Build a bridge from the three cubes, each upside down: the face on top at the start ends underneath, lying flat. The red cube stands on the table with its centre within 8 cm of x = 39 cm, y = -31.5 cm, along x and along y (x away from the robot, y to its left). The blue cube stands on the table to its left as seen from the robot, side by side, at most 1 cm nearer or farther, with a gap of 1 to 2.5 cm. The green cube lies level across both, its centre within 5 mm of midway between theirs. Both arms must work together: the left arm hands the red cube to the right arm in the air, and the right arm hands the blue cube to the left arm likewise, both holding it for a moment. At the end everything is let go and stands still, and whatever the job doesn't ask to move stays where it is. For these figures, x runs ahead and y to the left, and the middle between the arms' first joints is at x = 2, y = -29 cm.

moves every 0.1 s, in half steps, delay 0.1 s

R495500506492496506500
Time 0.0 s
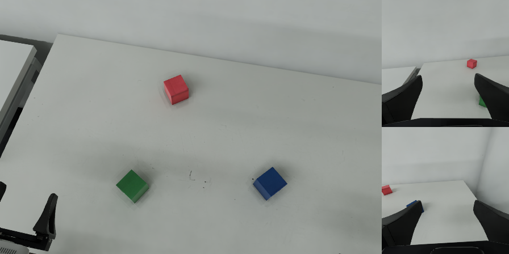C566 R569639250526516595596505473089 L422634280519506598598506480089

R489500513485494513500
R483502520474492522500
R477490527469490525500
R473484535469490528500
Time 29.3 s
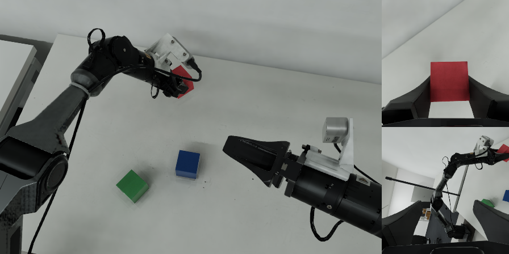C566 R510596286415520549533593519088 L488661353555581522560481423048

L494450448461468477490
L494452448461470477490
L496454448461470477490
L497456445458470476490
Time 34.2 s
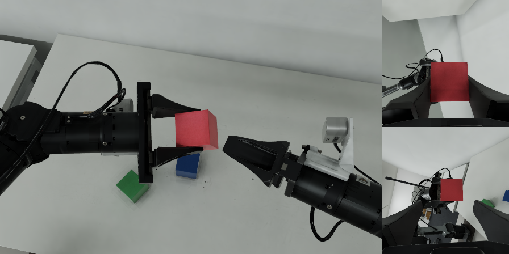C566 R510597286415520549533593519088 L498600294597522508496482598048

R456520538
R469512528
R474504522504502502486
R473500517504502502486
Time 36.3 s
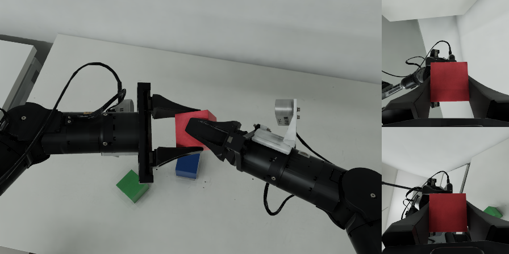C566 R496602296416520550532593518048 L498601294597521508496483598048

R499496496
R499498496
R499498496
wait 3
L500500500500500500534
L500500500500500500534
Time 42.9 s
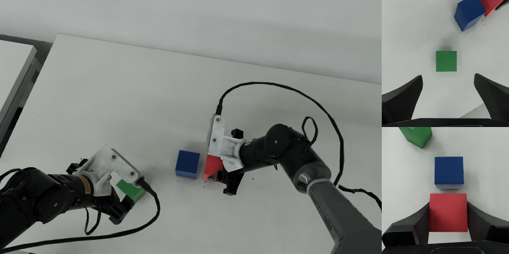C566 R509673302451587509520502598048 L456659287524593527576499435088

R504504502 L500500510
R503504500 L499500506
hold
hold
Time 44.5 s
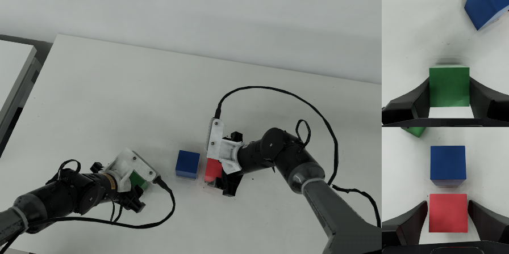C566 R510678302454588509521501598073 L460678293524593528576501434048

L506496498502500499460
L505496496500500497460
L503496498
R510480497500498500516 L505470496494494495490
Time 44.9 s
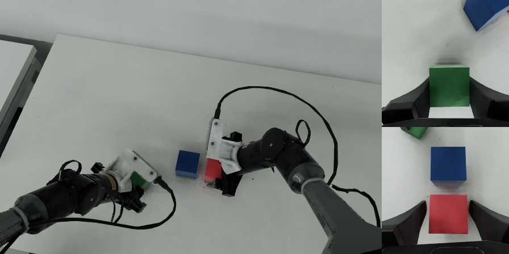C566 R509678302453588509520501598073 L461678293524593528576500434048

R521460495500500500516 L505442494488484491490
R531440492497504502508 L509418488481474484490
R538422492498508504500 L512406486476466478490
R530424487494516512500 L514410482471462474490
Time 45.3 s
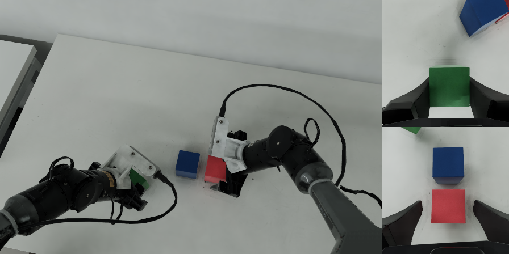C566 R513672301452587508522503597088 L463669291527593524581491443048

R520432483492524516500 L515418479468462474490
R509438476487530519500 L516428478468462474490
R503442468484532522500 L517432475468462474490
R500440463483532525500 L518436474467462472490
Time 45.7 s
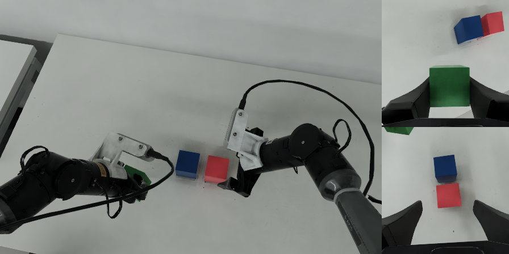C566 R516663299447584512535509593088 L465658289534592517589473463048

R497438462482532526500 L518438474467462472490
R495436459483532527500 L521438475466464471490
R494434458483532527500 L524436472466464471490
R492434456481532529500 L525436469465466469490
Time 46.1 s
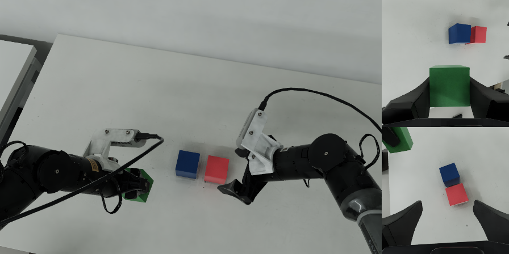C566 R516653293439578516549521585088 L468650286544589511590458488048

R492434456481532529500 L526434468463466470490
R491434454481530529500 L528434467463466470490
R488434454480530530500 L529434466462468468490
R487434452480530530500 L529434466462468468490
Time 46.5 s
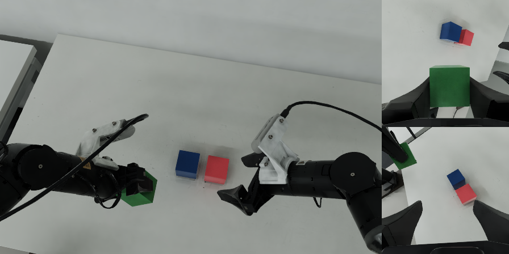C566 R516642287433571522559533573088 L471642282553584506583446513048

R487434452481530531500 L531434465461468467490
R487432452481530531500 L533432463461470467490
R486432453481530534500 L533432463459470465490
R484434455481530534500 L534432462458472466490
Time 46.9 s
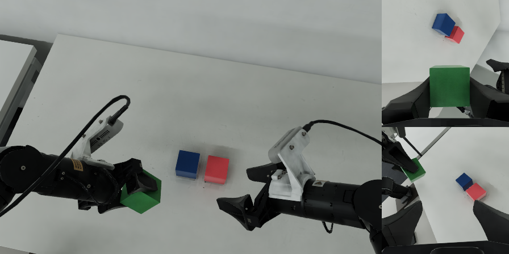C566 R515631279428563529565546560088 L475634279563577504571440537048

R485436456481530534500 L534434462457472465490
R485438459481528534500 L534434462457474465490
R486438461480528537500 L534434462454476464490
R485440463478526538500 L533438461452478466490
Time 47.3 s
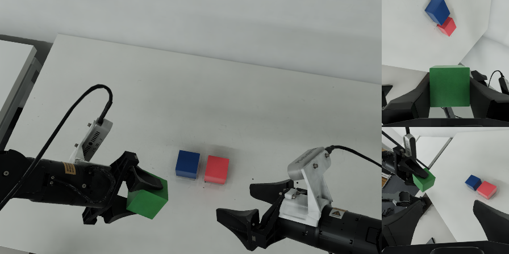C566 R513620271424554538565560547088 L479626276574568504553439559048

R485442466478526538500 L532440459449480465490
R486444471477524539500 L532440459449482465490
R485446473477522539500 L533440461447484465490
R485450479475520541500 L533440461447486465490
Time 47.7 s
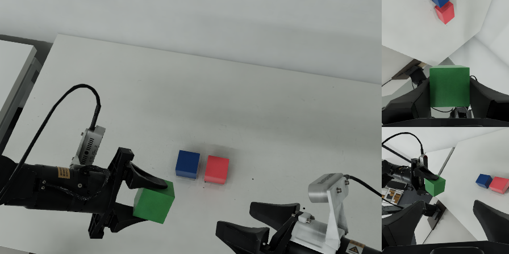C566 R511611263421543544559573533088 L483619273582558502535447577048

R485452483474518542500 L536438461447486465490
R486456488472516543500 L534438462447488465490
R486460491472514543500 L534438465445488463490
R488464497471512541500 L533438471445488463490
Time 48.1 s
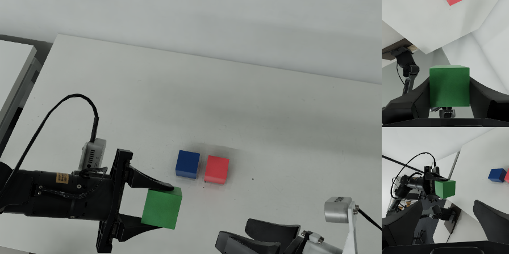C566 R509603258418533547547586521088 L487613270589546499520463591048

R488468501469512543500 L531436472445488463490
R490476507471508539500 L529440476448490466490
R491482512474506532500 L523444478455492469490
R492488516477504527500 L520450480461496474490
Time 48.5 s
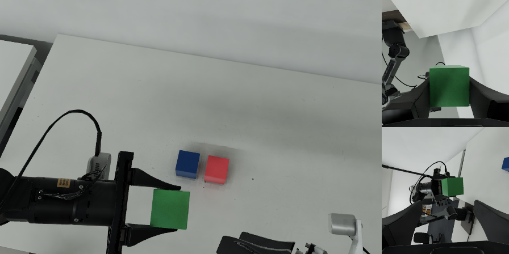C566 R507599256416524548532594508088 L490608268594535500507482598048

R493490518481504521500 L516456481468498477490
R494494519483504520500 L515456479468500477490
R496494518483504517500 L516456481468498477490
R497496520483504517500 L516454481467498475490
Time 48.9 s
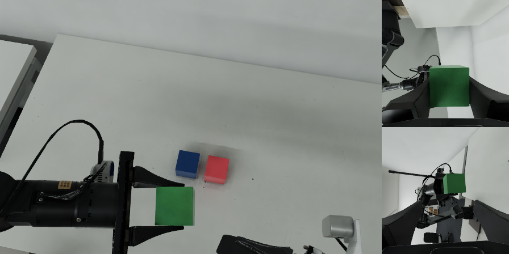C566 R506597255414521547526597503088 L492606268596530501501493600048

R498496521485504516500 L513458481472500479490
R498498521488502514500 L510464483479504481490
R498498521490502510500 L507468482484506485490
R498498521492502509500 L507472482487508485490
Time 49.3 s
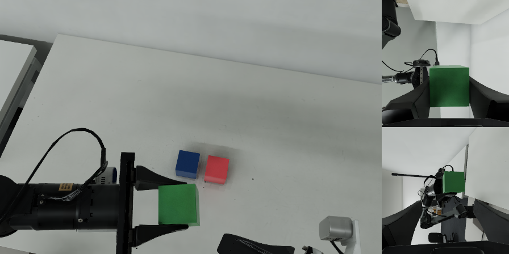C566 R506597255414520547522597500088 L493604268597526502498500600048

R499498523492502509500 L507472482488508487490
R499500523492502509500 L506472481488508487490
R500500520493502508500 L504476482489508488490
R499500516495502504500 L504482485493506490490
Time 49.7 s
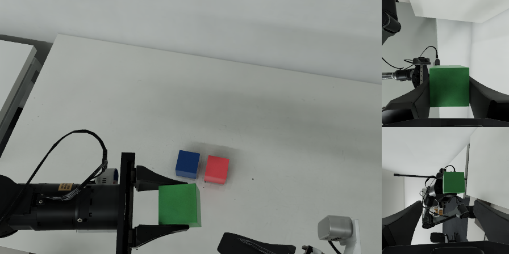C566 R505596255413518547520598498088 L493602267597523500499503600048

R501500512 L503488490496504495490
R502500506 L502494496
hold
hold
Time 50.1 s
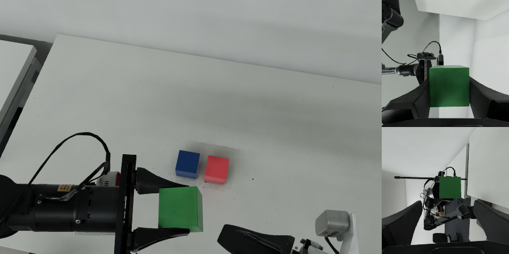C566 R505597257414518547519598496088 L494601266598520499500505600048

hold
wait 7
R476508515500500503500
R457514529
R450518537499502506500
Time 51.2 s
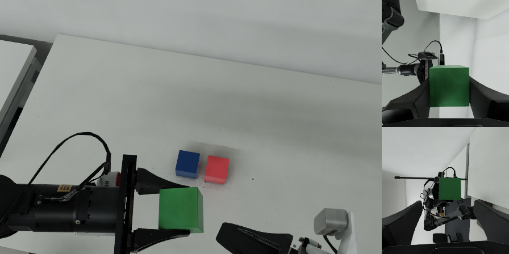C566 R503597258413518546518598496088 L494600266598520498500505600048

R467514527
R473512520501502502486
R471510511502498499486
R469510508502498499492
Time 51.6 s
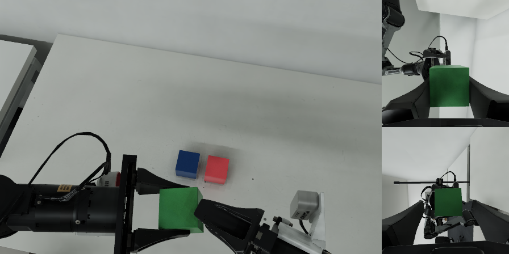C566 R497600265415517549516599494075 L494600266598520498501505600048

R472504506
R477498502
R480496500506496498500
R480494497506494498500
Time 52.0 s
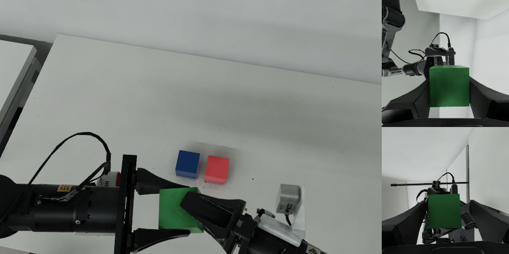C566 R494602268415518550516598492075 L494600266598520498501505600048

R481494494506494498500
R480494493507494500500
R484492489507494500460
R489490486507494500460
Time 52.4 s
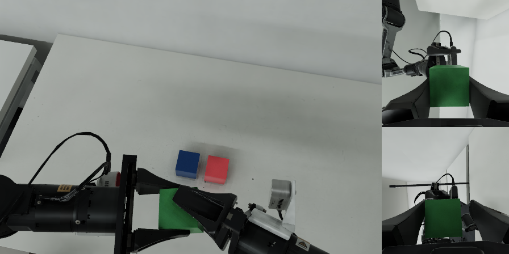C566 R492603269415517550515598491061 L494600266598520498501505600048

R493488483506494498460
R494498482506494495460
R495496484505494496460
R495498484506494495460
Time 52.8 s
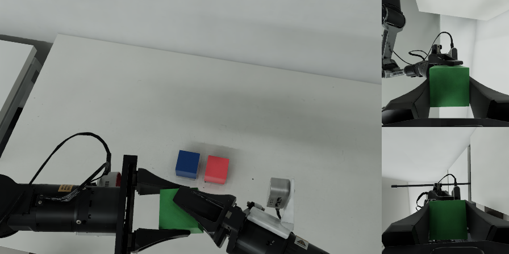C566 R491602270415516550514599492049 L494601266598521498501506600048

R497498485505494496490
R495498486505494496490
R496498488505496496490
R496498488505496496490
R496498488503496498490
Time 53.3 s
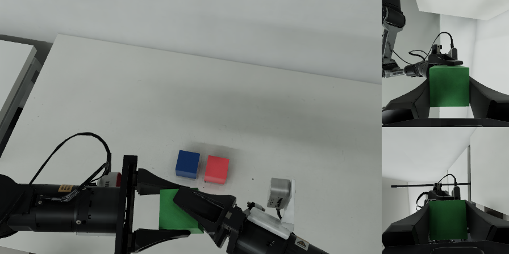C566 R491602269415517551515599492049 L494601266598521498501505600048

R496500491503494498490
R497500492
R495500494 L498502504
R495500494 L498502504
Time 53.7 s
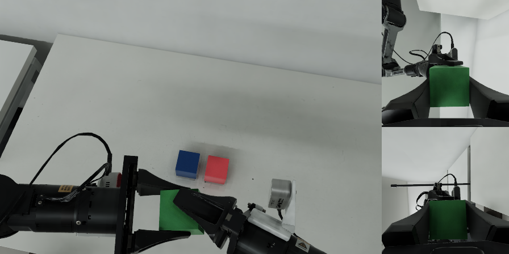C566 R492601269415517550516599493048 L494600265598520497501506600048

R495500494
R496500495
R496502495
R496502495
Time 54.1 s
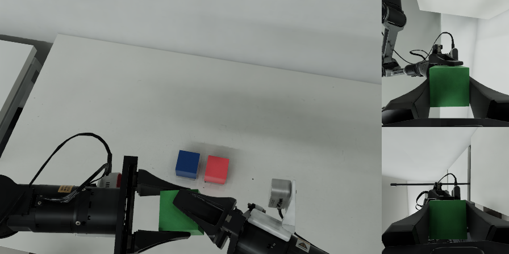C566 R491601269415517550516599494048 L494600265598520497502505600048

R498502497
R498502497
R498502497
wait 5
L500500503500498500534
L500500503500500500534
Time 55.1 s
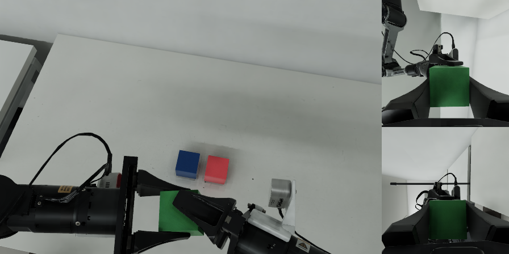C566 R491601268414517549517598495048 L494600265598520497502505600053

L500500503500500500528
R508496514497508502490 L502500499497500500508
R511496519498512504490
R511496519498512504490
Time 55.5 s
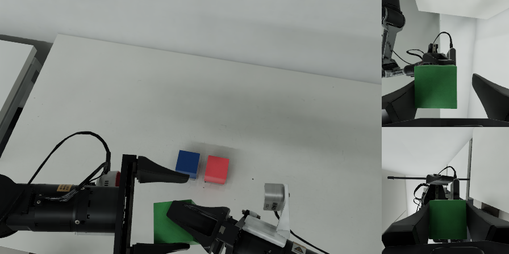C566 R490602266412518545518598497048 L493600266598520499501504600081

R510496517497510502490
R527492517499510498490 L478480497499492498507
R544490512498508494490 L455462496500484497507
R546496516500506483490 L436448497503478498500
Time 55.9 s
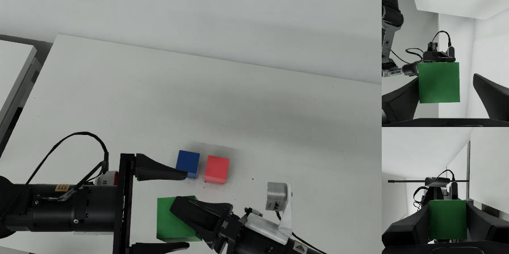C566 R493603268415519549518598493048 L491598267598519503496505600087

R535500514500504473490 L430444497505476496500
R525504514499504471490 L439452495504480499500
R526520528497506465490 L442452493504482499500
R526534543496508458490 L444452494504482499500
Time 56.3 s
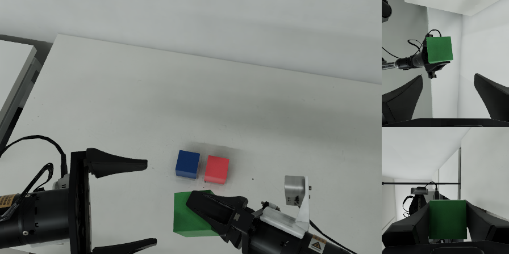C566 R497604269418532548533594493048 L480589267597517517482503598087

R526548558496510454490 L460468497502486499500
R524556567498512450490 L482484499500494500500
R522560573499512448490 L497496502
R520560577502512449490 L500500507
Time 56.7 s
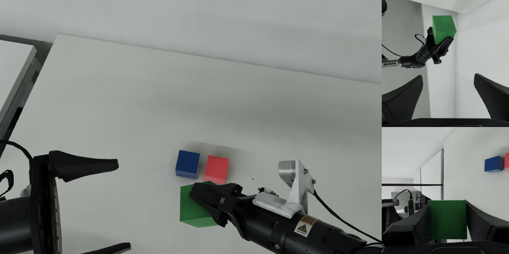C566 R500614275430556544558581488048 L475585265596516521478502598087

R521558582503512450490 L500500507
R519556583507512452490 L499500508
R515534568511512467490 L500500507
R514532569513510468490 L499500506
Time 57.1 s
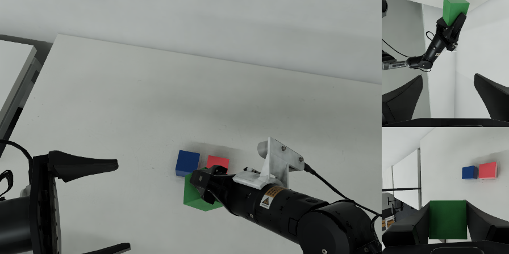C566 R501627283449575541577562484048 L475585266596516522478502597087

R512532573515510464490
R511522569517508470490
R512526570518506467490
R509530573520504463490
